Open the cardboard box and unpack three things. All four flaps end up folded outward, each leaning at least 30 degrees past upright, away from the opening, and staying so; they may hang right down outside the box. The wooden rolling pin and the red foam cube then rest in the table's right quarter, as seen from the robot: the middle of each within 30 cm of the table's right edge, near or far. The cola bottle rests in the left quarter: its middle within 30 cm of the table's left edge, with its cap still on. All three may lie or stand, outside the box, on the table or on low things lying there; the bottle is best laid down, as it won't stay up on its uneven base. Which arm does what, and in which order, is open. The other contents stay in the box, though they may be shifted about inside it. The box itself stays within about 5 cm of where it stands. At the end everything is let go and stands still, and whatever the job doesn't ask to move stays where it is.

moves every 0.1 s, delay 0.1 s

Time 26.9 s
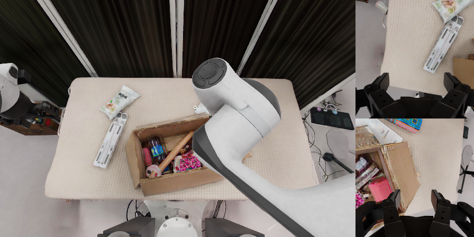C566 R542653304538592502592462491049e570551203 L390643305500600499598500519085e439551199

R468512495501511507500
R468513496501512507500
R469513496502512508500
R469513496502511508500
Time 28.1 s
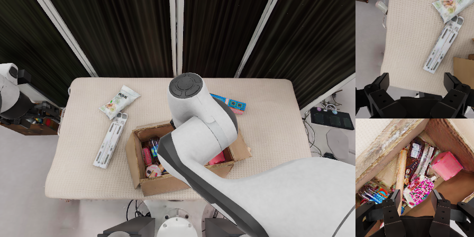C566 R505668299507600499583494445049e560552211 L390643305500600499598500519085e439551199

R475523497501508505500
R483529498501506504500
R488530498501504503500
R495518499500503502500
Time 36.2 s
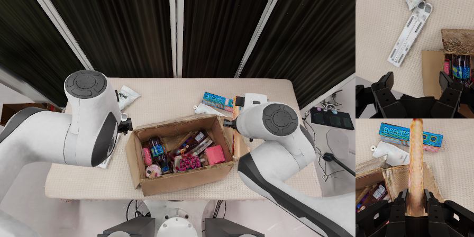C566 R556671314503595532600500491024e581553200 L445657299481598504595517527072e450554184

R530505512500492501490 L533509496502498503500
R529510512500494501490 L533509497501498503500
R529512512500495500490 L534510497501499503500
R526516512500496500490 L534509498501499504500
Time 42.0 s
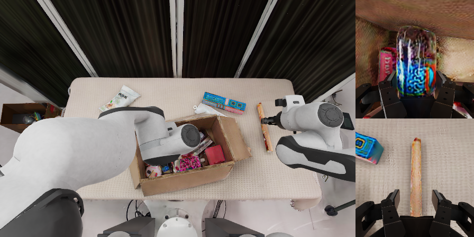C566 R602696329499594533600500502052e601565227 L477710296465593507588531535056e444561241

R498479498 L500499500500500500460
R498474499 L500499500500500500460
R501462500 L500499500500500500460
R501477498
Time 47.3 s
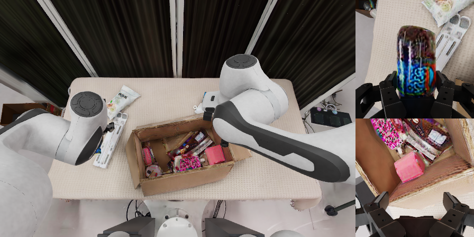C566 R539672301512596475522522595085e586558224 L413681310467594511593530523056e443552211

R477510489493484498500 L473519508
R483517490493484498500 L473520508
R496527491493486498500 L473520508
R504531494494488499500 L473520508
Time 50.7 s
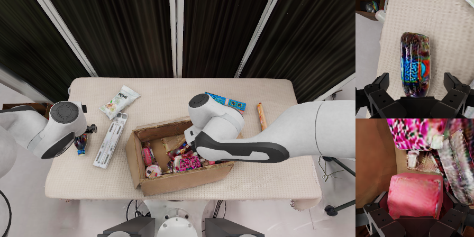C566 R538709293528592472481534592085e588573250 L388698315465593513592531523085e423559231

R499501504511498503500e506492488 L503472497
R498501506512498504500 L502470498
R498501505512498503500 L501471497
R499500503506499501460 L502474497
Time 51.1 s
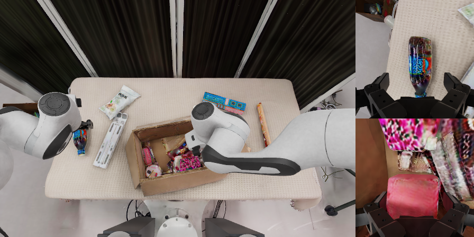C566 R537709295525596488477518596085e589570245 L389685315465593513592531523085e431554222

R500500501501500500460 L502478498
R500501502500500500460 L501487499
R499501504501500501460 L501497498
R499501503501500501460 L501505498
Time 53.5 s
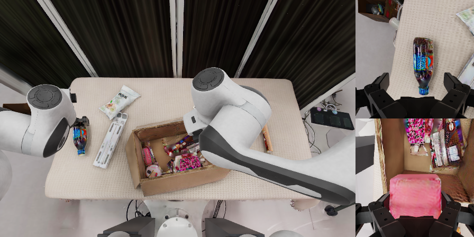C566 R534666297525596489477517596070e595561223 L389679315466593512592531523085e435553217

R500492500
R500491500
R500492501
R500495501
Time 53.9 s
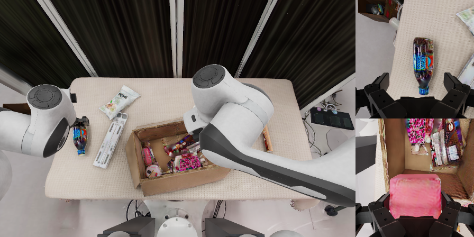C566 R534663297525596489477517596070e596561223 L389679315466593512592531523085e435553217

R500498501
hold
hold
R513499496500506500490
R526499493500513500490
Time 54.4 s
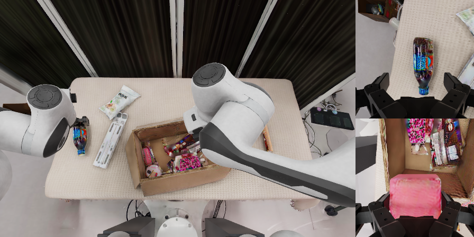C566 R535663297525596488480517596070e598562221 L389679315466593512592531523085e435553217

R535500490500516501490
R534500490501515501490
R532500490501515500490
R531500490501515500490
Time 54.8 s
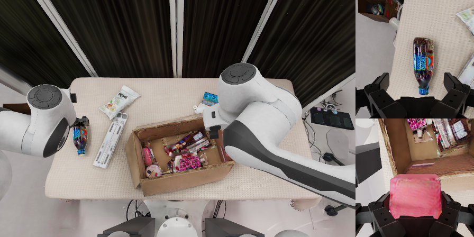C566 R549663292521596483503517598070e606564214 L389679315466593512592531523085e435553217

R533501490500515500490
R533501490500515500490
R532504491501513500490
R531506491501512500490
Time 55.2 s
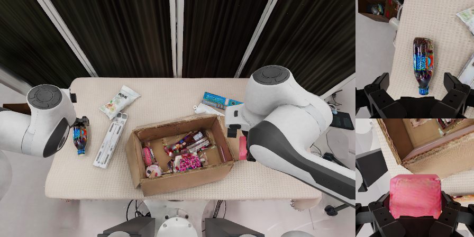C566 R563664288516596478524518595070e612566205 L389679315466593512592531523085e435553217

R530512490500509499490e507504480
R529515492500507500490e505503483
R526520494501504500490
R525523494
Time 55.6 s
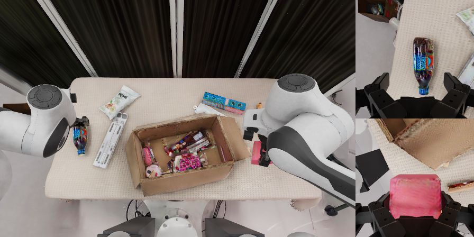C566 R575670284514596476535518592070e615568198 L389679315466593512592531523085e435553217

R523524494
R523524495
R524524495
R524525495
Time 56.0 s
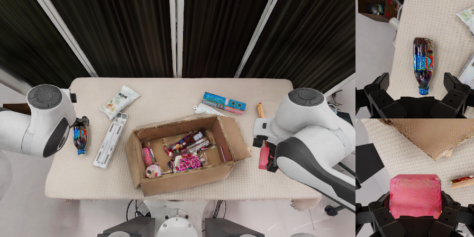C566 R585680281514596476535518592070e617570195 L389679315466593512592531523085e435553217

R524525495
R524524495
R524524495
R524525495
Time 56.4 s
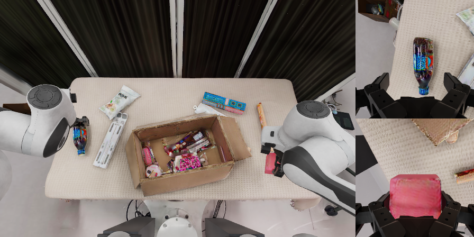C566 R596692278514596477535518592070e618571194 L389679315466593512592531523085e435553217

R522527495
R520528496
R511528499
R504528502
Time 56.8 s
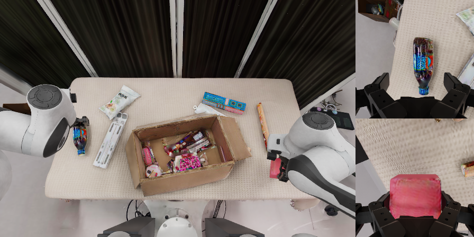C566 R602701275513596477535518592070e619572196 L389679315466593512592531523085e435553217

R500522503
R501517503
R502508502
R501504502
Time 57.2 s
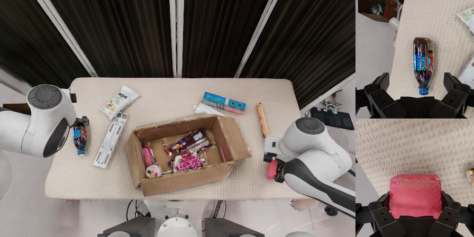C566 R602708276514596477535517592070e621573201 L389679315466593512592531523085e435553217

R500500502500500500515
R500500502500500500515
R500500501500500500515
R500500501500500500509
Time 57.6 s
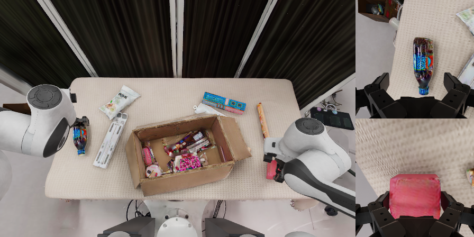C566 R602708276514596477535517592085e621574202 L389679315466593512592531523085e435553217

hold
hold
hold
hold
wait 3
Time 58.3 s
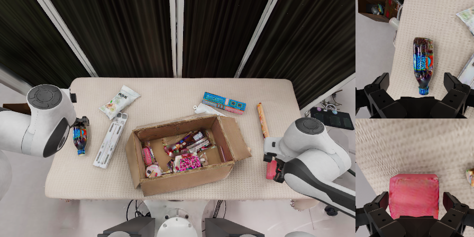C566 R602708276514596477534517592085e621573201 L389679315466593512592531523085e435553217

R498487503
R496474506
R496458507
R497453504
R499450501
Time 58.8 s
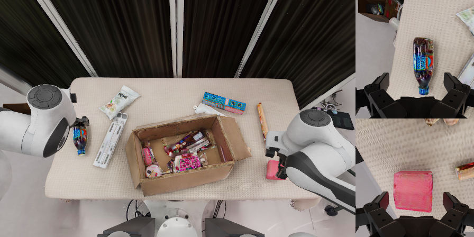C566 R601694279514596477535517592085e618571195 L389679315466593512592531523085e435553217

R499451499
R500460497
R500469498
R499486498
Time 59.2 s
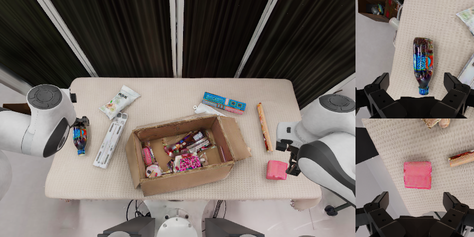C566 R601677279514596477535517592085e617571187 L389679315466593512592531523085e435553217

R499496499
R499502498
hold
hold
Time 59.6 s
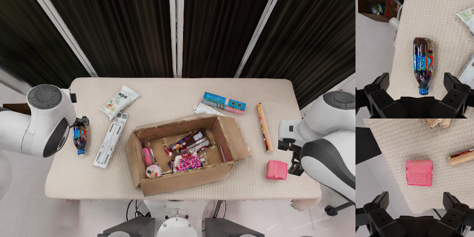C566 R601676279514596477535517592085e617571185 L389679315466593512592531523085e435553217

hold
hold
hold
hold
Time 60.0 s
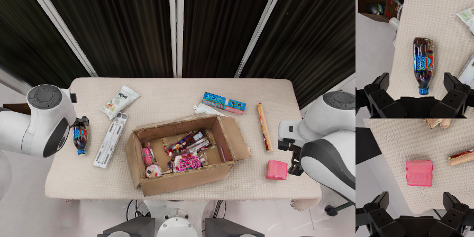C566 R600676279514596477535517592085e617571185 L389679315466593512592531523085e435553217

hold
hold
hold
hold
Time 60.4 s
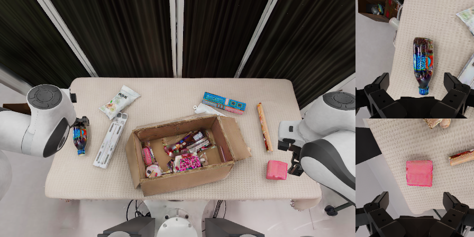C566 R601677279514596477535517592085e617571185 L389679315466593512592531523085e435553217

hold
hold
hold
hold
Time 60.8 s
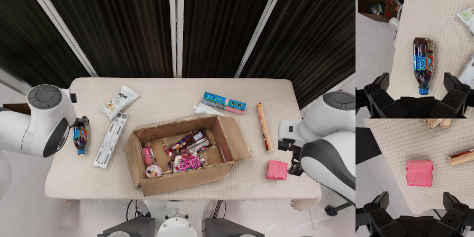C566 R601677279514596477535517592085e616571185 L389679315466593512592531523085e435553217

done
